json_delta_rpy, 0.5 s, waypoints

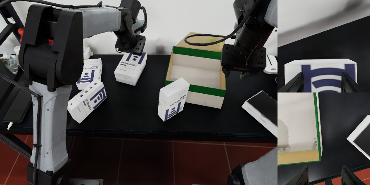R 314 -254 153, 18 -13 -97, -25 -97 8, 40. L 511 59 78, 48 -16 -86, -32 -95 0, 45. Camera -83 -2 555, 62 6 -78, 5 -100 -3

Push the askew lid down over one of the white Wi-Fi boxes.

{"right": {"position": {"x": 0.0, "y": 0.0, "z": -0.2}, "grip": 0.40}, "left": {"position": {"x": -58.3, "y": 23.4, "z": 28.4}, "rotation": {"roll": 2.6, "pitch": 8.4, "yaw": -0.4}}}
